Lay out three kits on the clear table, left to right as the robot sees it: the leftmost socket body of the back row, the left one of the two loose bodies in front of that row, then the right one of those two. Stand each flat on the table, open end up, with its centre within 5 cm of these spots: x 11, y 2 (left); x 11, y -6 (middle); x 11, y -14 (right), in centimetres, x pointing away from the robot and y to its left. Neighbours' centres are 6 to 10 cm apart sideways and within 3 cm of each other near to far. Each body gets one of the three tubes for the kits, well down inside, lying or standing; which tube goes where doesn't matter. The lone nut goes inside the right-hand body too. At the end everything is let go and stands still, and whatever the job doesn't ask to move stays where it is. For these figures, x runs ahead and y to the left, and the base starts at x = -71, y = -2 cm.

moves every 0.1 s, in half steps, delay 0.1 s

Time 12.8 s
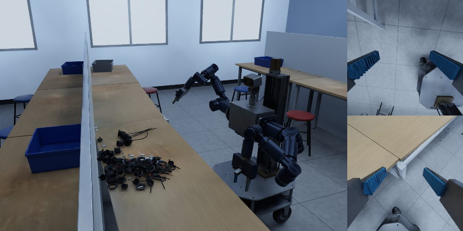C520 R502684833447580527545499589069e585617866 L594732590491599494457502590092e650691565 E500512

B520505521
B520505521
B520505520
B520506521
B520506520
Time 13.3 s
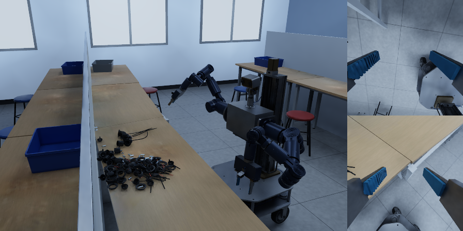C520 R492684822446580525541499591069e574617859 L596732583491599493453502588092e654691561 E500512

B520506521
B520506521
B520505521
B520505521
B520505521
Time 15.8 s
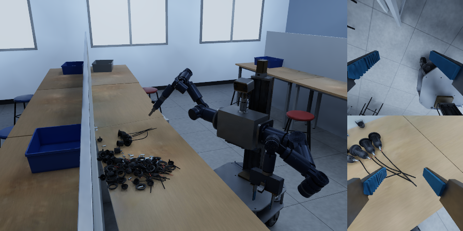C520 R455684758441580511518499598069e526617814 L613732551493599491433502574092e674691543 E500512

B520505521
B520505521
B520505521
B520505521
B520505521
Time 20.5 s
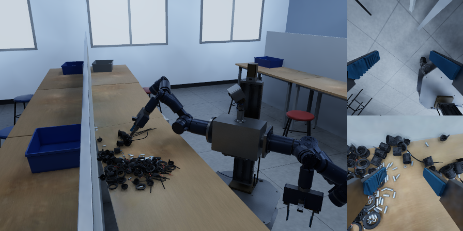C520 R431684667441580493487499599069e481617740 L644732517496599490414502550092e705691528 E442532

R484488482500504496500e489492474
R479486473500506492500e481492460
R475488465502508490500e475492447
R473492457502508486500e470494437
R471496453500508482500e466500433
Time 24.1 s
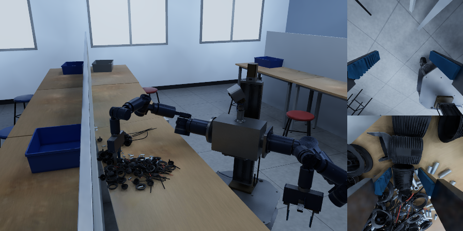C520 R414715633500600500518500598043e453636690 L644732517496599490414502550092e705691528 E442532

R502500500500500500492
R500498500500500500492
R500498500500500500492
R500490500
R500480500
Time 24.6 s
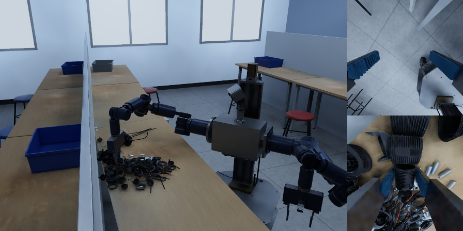C520 R415715633501600500519499598037e453636689 L644732517496599490414502550092e705691528 E442532

R500474500
R500472500
R500472500
R500472500
R502472500
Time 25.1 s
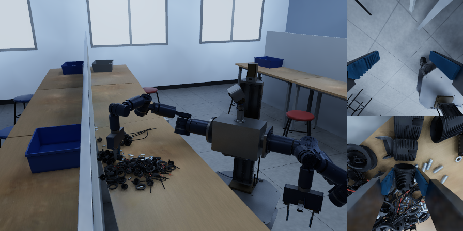C520 R415708633501600500520499598037e454634688 L644732517496599490414502550092e705691528 E442532

R504474502
R508476504
R510476504
R512478506
R516480508
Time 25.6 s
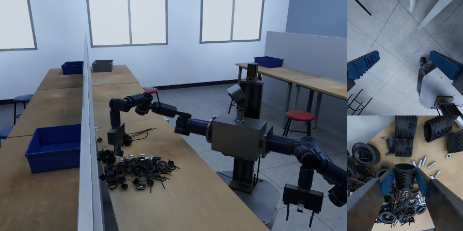C520 R416702634501600500519499598037e456632688 L644732517496599490414502550092e705691528 E442532

R510488506
R504494504
R504496502
R504496502
R504496502
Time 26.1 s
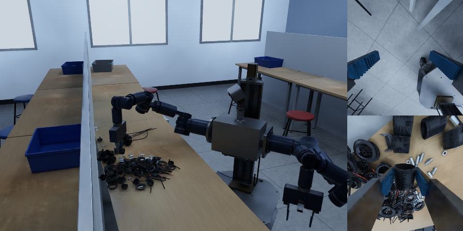C520 R419699635501600500519500598037e457631690 L644732517496599490414502550092e705691528 E442532

R504496502
R504498502
R504498502
R502496502
R502496502
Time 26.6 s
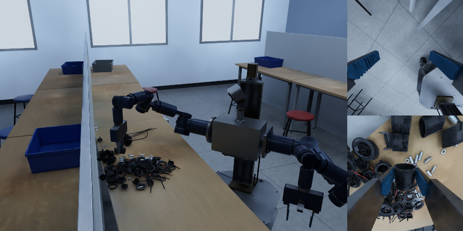C520 R420699635501600500519500598037e457630691 L644732517496599490414502550092e705691528 E442532

R504496502
hold
hold
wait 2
R510500508504504506490
R520502514508508512490
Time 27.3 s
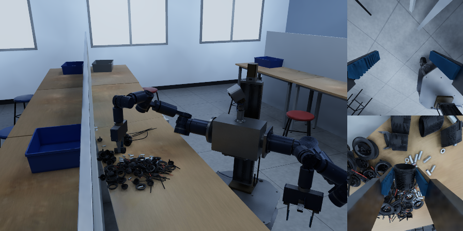C520 R421699636500600501520499598036e458629692 L644732517496599490414502550092e705691528 E442532

R522500515510508512490
R518498512508506510490
R518498510508506510490
R520500512510508512490
R522500515510508514490
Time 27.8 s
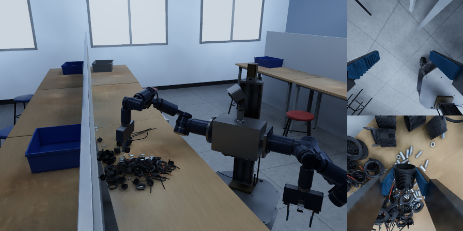C520 R426699640490599510528493596036e461625695 L644732517496599490414502550092e705691528 E442532

R518498512508506512490
R518498512508506510490
R520500514508508512490
R522500515510508512490
R518498510508506510490
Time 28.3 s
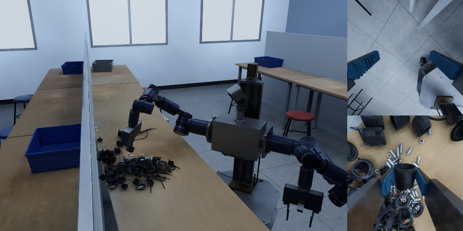C520 R432700644480596519537489592036e466621695 L644732517496599490414502550092e705691528 E442532

R518500510508506510490
R522500515510508512490
R524500515510508514490
R518500512508506510490
R518498512508506510490
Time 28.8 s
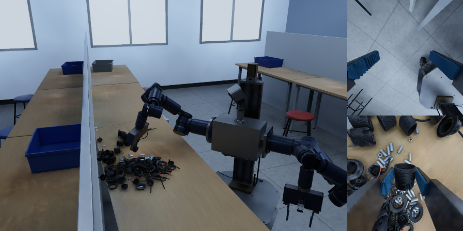C520 R438700648471591529545486588036e472618691 L644732517496599490414502550092e705691528 E442532

R522498515510508512490
R524500515510508512490
R520500512508508510490
R518500510508506510490
R522500513510508512490
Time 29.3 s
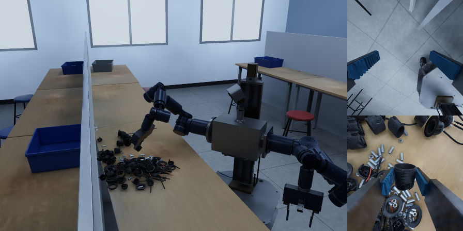C520 R443700651464585538553485583036e478616687 L644732517496599490414502550092e705691528 E442532

R524500515510508512490
R518500512508506510490
R518500512510506510490
R522500515510508512490
R524500515510508514490
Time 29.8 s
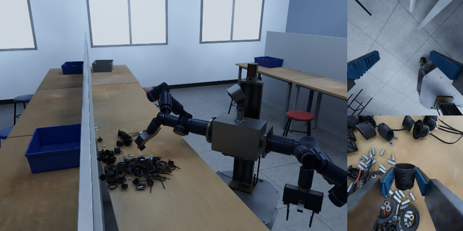C520 R448700655458577548561485578036e484615681 L644732517496599490414502550092e705691528 E442532

R520498512508508510490
R520498512508508510490
R522500513510508512490
R524500513512508512490
R520500512510506510490
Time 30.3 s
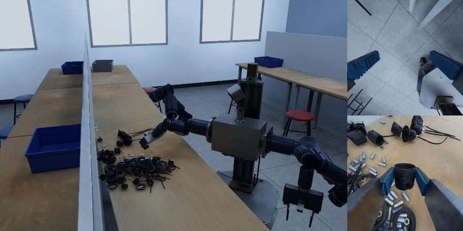C520 R454700659455568558569486571036e491615674 L644732517496599490414502550092e705691528 E442532

R520500512508506510490
R522500515508508512490
R522500515510508512490
R520500512510508510490
R520500512510508510490
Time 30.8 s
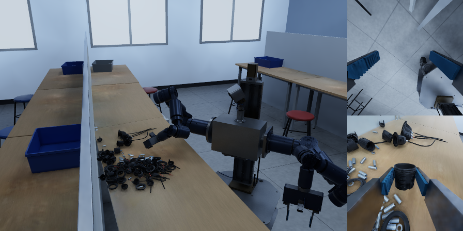C520 R460700663452557567576488564036e497618667 L644732517496599490414502550092e705691528 E442532

R522500515510508512490
R524500515510508512490
R520500510508506510490
R520500510508506510490
R522498515510508512490
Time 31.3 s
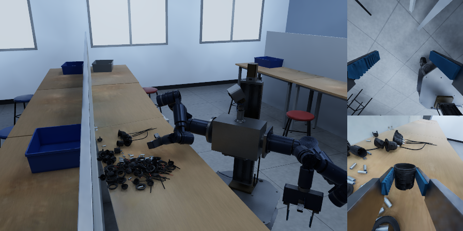C520 R466701667452546575582492557036e502621660 L644732517496599490414502550092e705691528 E442532

R524500515510510512490
R520500512508508510490
R518504512508506510490
R520508512510508512490
R522510513510508512490
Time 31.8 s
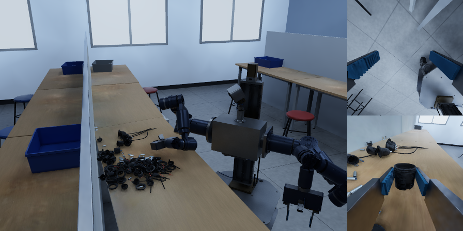C520 R471701670454534582587497550036e507626654 L644732517496599490414502550092e705691528 E442532

R520508510510508510490
R516512508506504504490
R514520508
R512522508
R510518506
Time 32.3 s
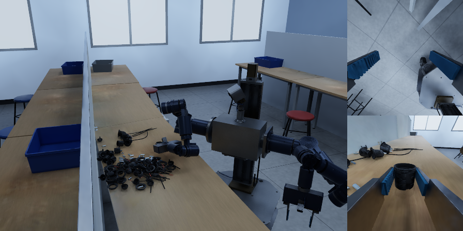C520 R476705673456528585589500546036e510631649 L644732517496599490414502550092e705691528 E442532

R506520504
R504524502
R502516500
R502506500
R500504500
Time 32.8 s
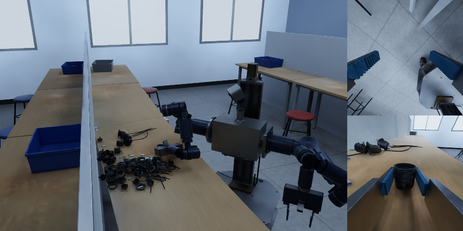C520 R477710674456527586589499546036e510634646 L644732517496599490414502550092e705691528 E442532

R500502500500500500515
R500500500500500500515
hold
hold
hold
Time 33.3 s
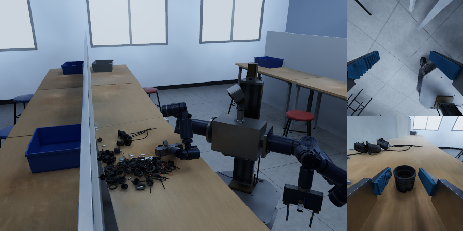C520 R477711674456527586589499546051e510634646 L644732517496599490414502550092e705691528 E442532

hold
R500488500
R500476500
R500472500
R500472500
R500472500
R500474500
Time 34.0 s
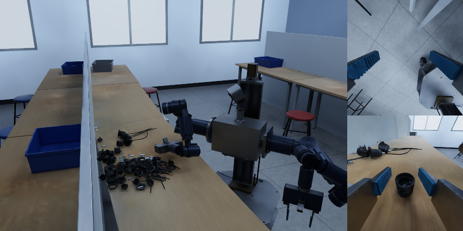C520 R477705674456527586589500546051e511631649 L644732517496599490414502550092e705691528 E442532

R500474500
R500474500
R500472500
R500472500
R500472500
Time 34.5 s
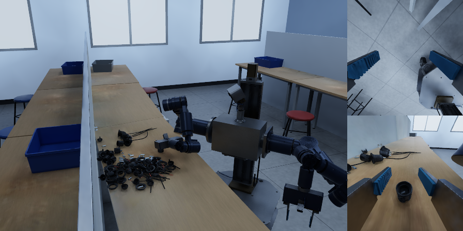C520 R478698674456527586589500546051e511627652 L644732517496599490414502550092e705691528 E442532

R500478500
R500490500
hold
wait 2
R494504490496498496500e492496504
R479516461486496488500e466498505
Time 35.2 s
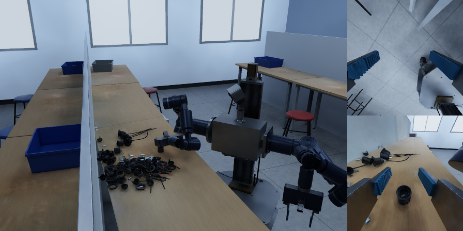C520 R477695674456528585589499546051e510625655 L644732517496599490414502550092e705691528 E442532

R458530427472494479500e436500508
R434536402463494473500e410504514
R411532390455498473500e389512521
R385520393447506477500e379520531
R354508416446514481500e375528545
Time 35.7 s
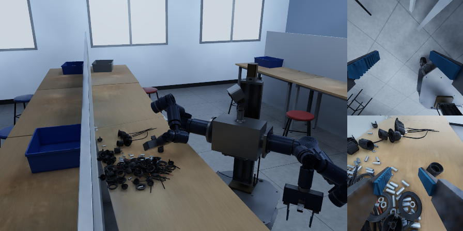C520 R460702649463563568586497550051e490627659 L644732517496599490414502550092e705691528 E442532

R331500456450522489500e381536551
R320496502456530495500e393538559
R327496542466534499500e408538560
R350500568476532501500e427536554
R388502571484526502500e449528545
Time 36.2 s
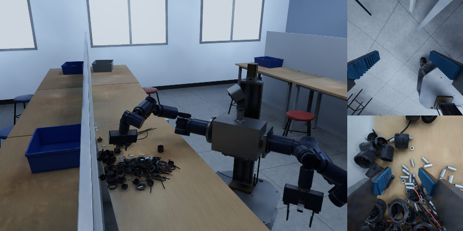C520 R415702646480588543596508528051e462635673 L644732517496599490414502550092e705691528 E442532

R437502548492518502500e471516527
R480500520498506500500e490506508
R498500504
hold
hold
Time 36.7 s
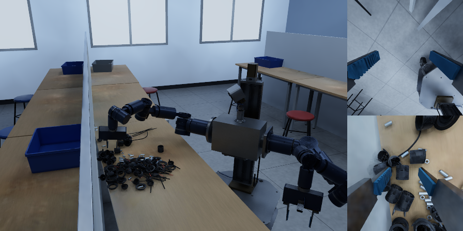C520 R403702654484591539598510518051e455639679 L644732517496599490414502551092e704691528 E442532

hold
R498510500
R496522502
R496528502
R498528502
R498516502e504494500
R498516502e506494500
